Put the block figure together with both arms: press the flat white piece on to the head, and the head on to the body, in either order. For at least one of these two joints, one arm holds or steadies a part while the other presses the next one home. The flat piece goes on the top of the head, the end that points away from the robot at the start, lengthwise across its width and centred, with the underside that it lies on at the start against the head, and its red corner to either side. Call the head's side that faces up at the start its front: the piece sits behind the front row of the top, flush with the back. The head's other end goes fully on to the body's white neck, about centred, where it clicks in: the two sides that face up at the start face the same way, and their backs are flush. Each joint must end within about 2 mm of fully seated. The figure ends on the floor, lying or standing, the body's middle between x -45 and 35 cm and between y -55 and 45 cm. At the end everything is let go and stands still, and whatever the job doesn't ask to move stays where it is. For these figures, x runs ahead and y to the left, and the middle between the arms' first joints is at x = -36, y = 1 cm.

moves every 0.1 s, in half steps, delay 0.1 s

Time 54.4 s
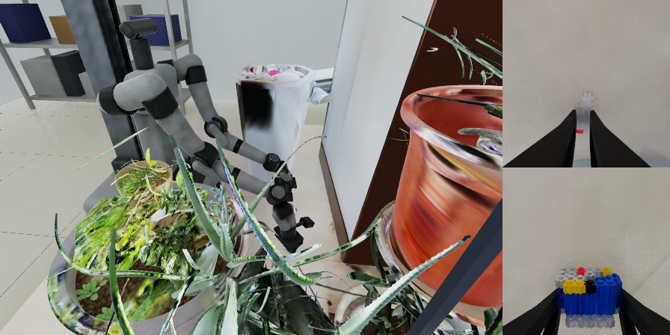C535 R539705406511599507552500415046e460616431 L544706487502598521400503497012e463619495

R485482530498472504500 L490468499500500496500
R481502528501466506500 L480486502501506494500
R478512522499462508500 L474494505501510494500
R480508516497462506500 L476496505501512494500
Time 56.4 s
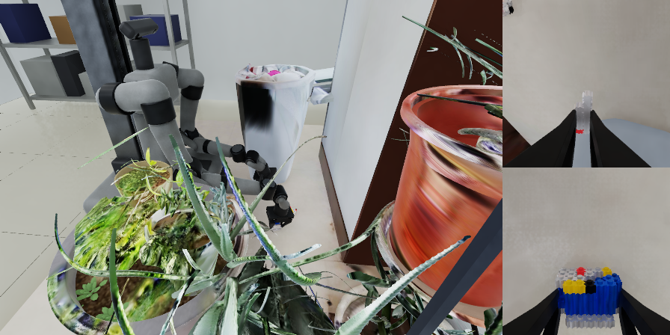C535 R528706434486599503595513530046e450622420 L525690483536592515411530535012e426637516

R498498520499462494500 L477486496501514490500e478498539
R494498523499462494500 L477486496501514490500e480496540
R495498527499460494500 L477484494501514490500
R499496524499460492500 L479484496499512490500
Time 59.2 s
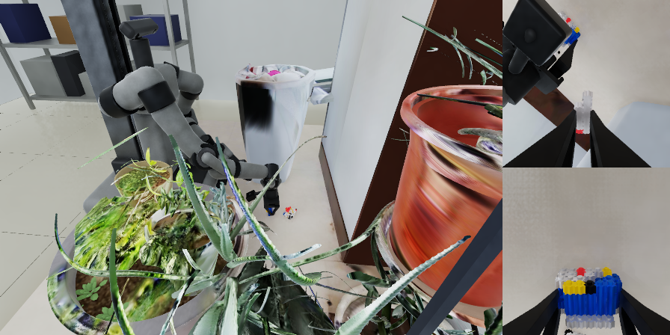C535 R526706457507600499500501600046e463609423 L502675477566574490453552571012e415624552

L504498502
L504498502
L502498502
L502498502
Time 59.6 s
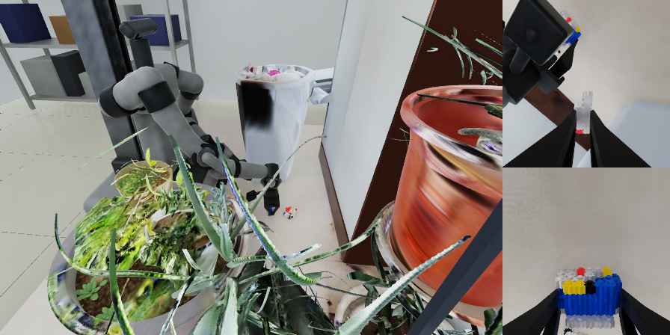C535 R527706458507600499500501600046e463609423 L503675477566574490453552571012e415624552

L504498502
L504498502
L502498502
hold
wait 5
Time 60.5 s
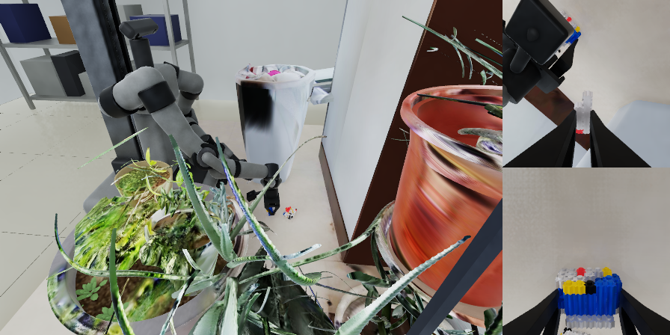C535 R527706458508600499500501600046e463609423 L503674477567574490453552571012e415624552

R498500500500500500525
R498500500500500500525
R500500498500500500517
R504498498
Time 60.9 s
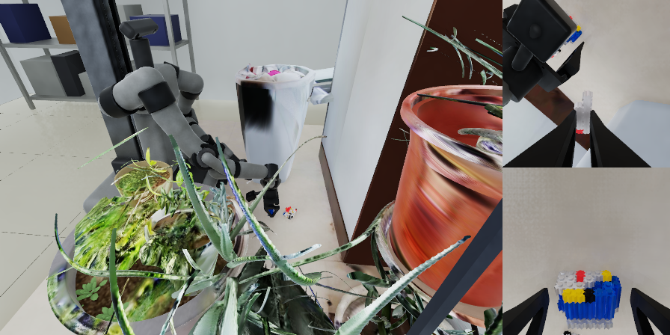C535 R526706458507600499500501600069e463609423 L503674477567574490453553571012e415624552

R504498500
R504496500
R504496500
R508460497500504500521
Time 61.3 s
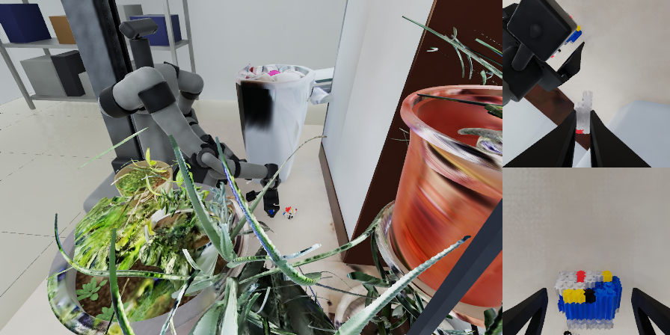C535 R526707458507600499500501600070e463609422 L503674477567574490453553571012e415623552

R512424497500506502521
R512438495503518506512
R509472489501530510500
R505492489501536512500
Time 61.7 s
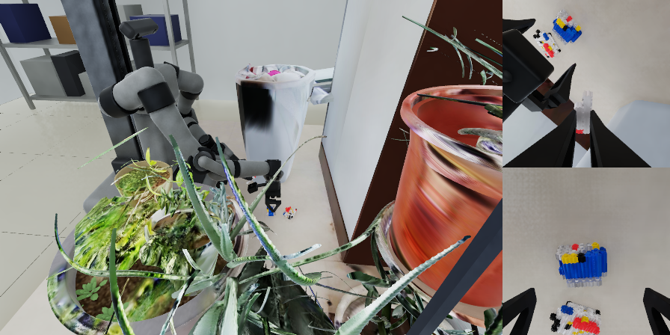C535 R529696457504600499513501599089e461610419 L503674477567574490453553571012e415623552

R500498498503538512500
R500498504503538514500
R502494504503536514500
R507490505503536512500
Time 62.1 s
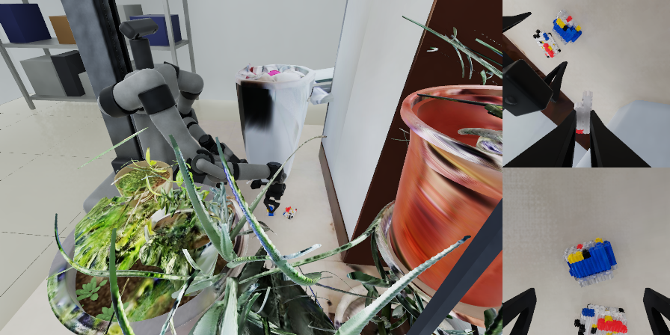C535 R529696456496600499535502594089e460612419 L503674477567574490453553571012e415623552

R506490503503538512500
R502494502505538512500
R507492505505536512500
R511490505505536512500
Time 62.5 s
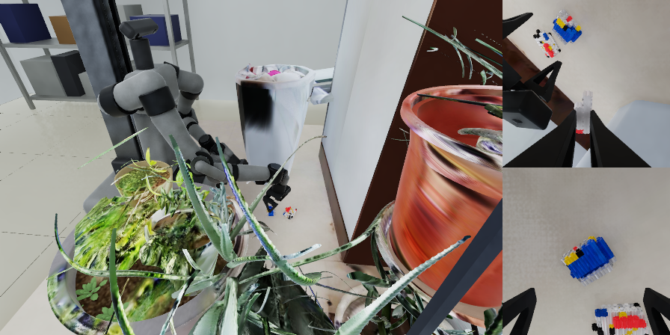C535 R529696456487599503561505579089e460614421 L503674477567574490453553571012e415623552

R511488505505536512500
R506492503503536512500
R504496502503538512500e504494500
R507494505505538512500e508490497
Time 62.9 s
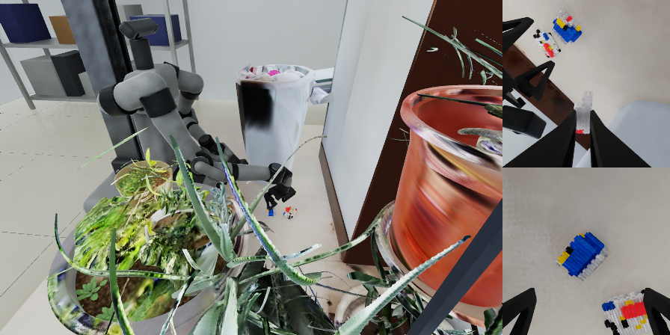C535 R530695456480597511580510559089e460614423 L503674477567574490453553571012e415623552

R510490501503534512500
R514490495503536512500
R512490499503536512500
R511490505503536512500
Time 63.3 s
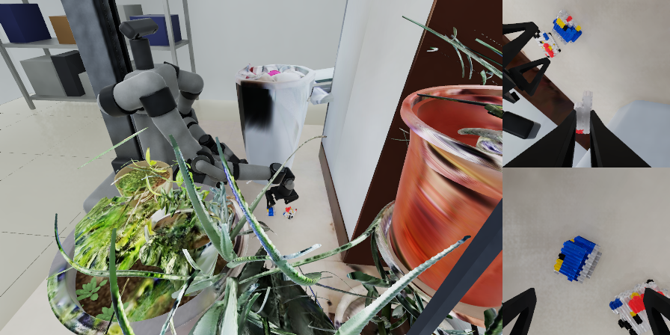C535 R532694455477596517591516538089e461613424 L503674477567574490453553571012e415623552

R509492505503538512500e512486503
R508494503505538512500e514482499
R510494499503536510500
R517490494503536510500
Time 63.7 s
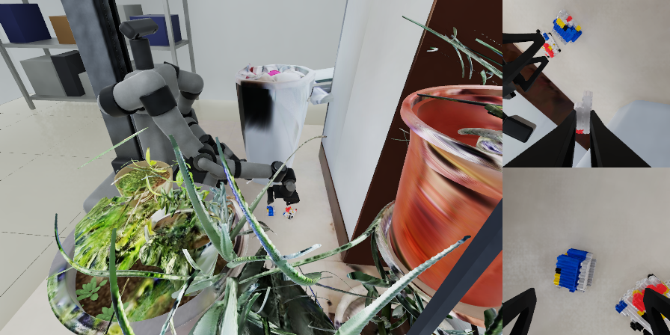C535 R532694456474593525596524512089e462612426 L503674477567574490453553571012e415623552

R516490502503536510500
R515490508502536504500
R517490504502538498500e491508491
R516492502501538494500e482516484
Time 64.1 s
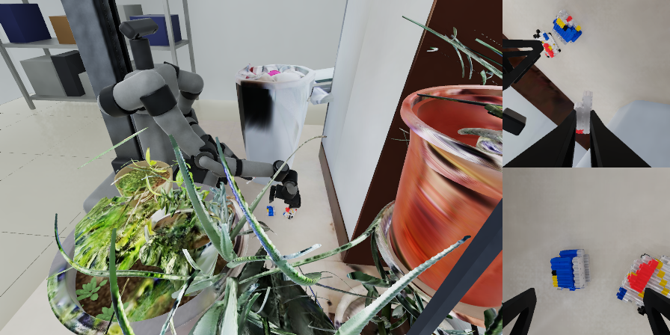C535 R536692457478592534595528487089e462612427 L503674477567574490453553571012e415623552

R509500493497538494500
R513498493497538492500
R510500499499538492500
R508500501499538492500
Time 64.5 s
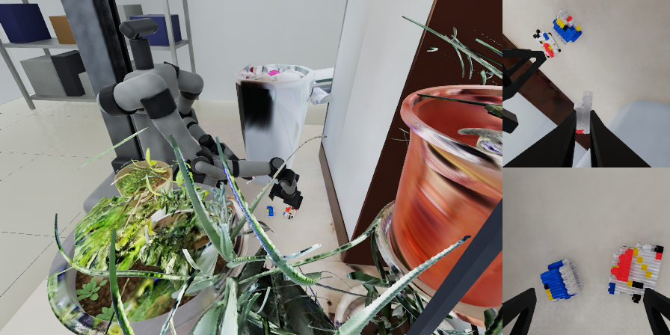C535 R537693455490593536590524463089e459616426 L503674477567574490453553571012e415623552

R508500501499538494500
R511498505499536494500
R515494504499538492500
R516494502499538490500
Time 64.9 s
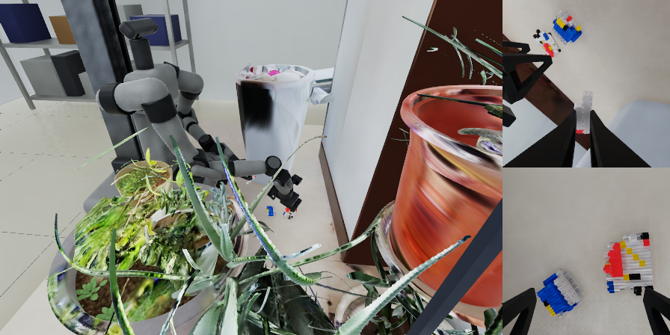C535 R538694456504594535576520438089e454621430 L503674477567574490453553571012e415623552

R514496501499538492500
R512498501499538492500
R514496503499540492500
R515494504499540492500
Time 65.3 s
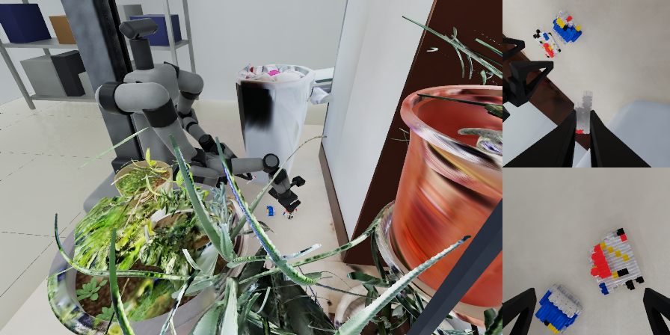C535 R541694455518594530557515419089e451623438 L503674477567574490453553571012e415623552

R514496503499538492500
R514494503499538492500
R514496501499540492500
R513496505501540492500
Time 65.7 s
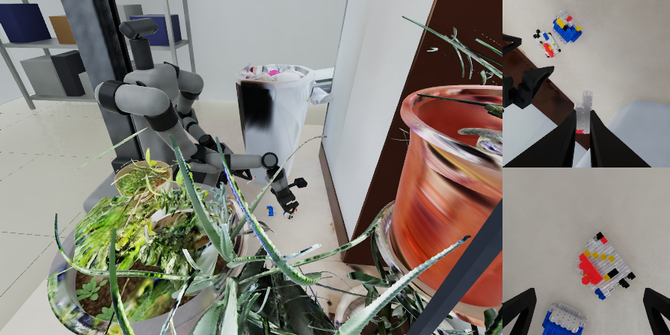C535 R543694455530593521534510406089e450623448 L503674477567574490453553571012e415623552

R515494504501538492500
R515494506501538492500
R519492506501538490500e506484534
R519492508503540490500e505484526
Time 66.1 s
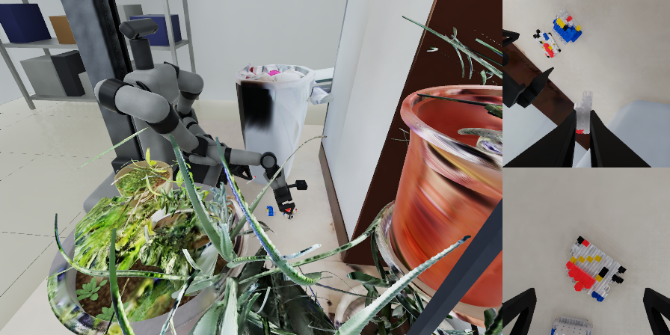C535 R544694455538592510507508401089e450620458 L503674477567574490453553571012e415623552

R516496498499540490500
R514498497499538492500
R513498511501538492500
R513496507501524494500
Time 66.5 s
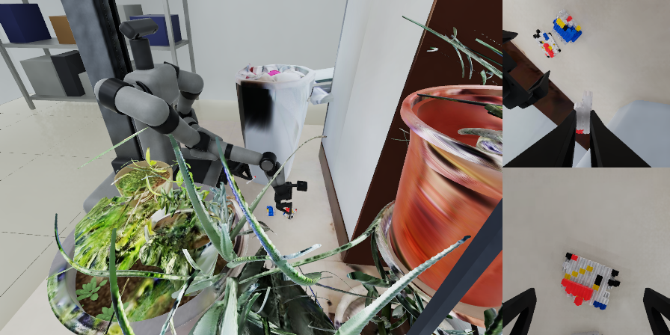C535 R546694454544590497480507402089e451617463 L503674477567574490453553571012e415623552

R508496501502506498500
R506496495
R510490497
R510492497
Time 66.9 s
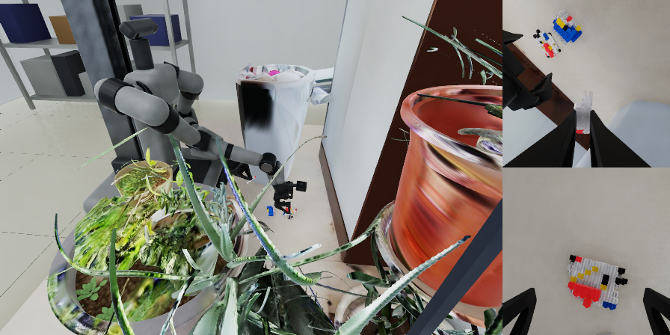C535 R546695455543590497477508403089e452617463 L503674477567574490453553571012e415623552

R508494497
R510492497
R510492497
R510492497
R510492497
R508492497
R506496497
R504498498
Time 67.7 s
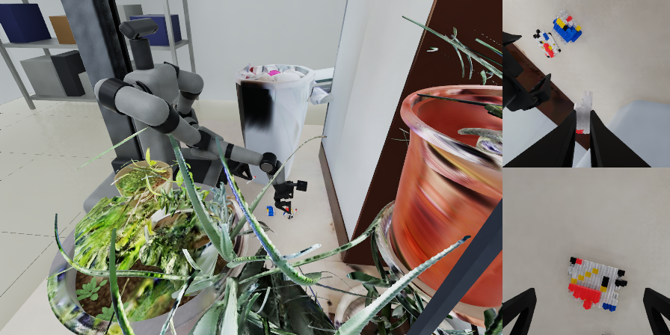C535 R547694455544590497477508403089e452617462 L503674477567574490453553571012e415623552

R504498498
R504496498
R504496498
R504498498
R504498498
R504498498
R504498498
R504498498
R504496498
R504496498
R504498498
R504498498
R504502496
R504508496500502498500
R502512496
R501512494e498512478
R505508491498502496500e499514474
R505510489
